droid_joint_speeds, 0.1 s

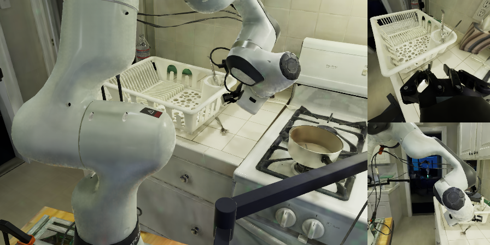R joints 9 25 -32 -123 93 128 47, 622 -119 114, 60 48 -64, 64 -77 2, 43. Camera -368 -266 628, 81 26 -52, 30 -95 0

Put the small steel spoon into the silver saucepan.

[0.13, 0.10, 0.05, -0.02, 0.13, 0.32, 0.14, 0.50]
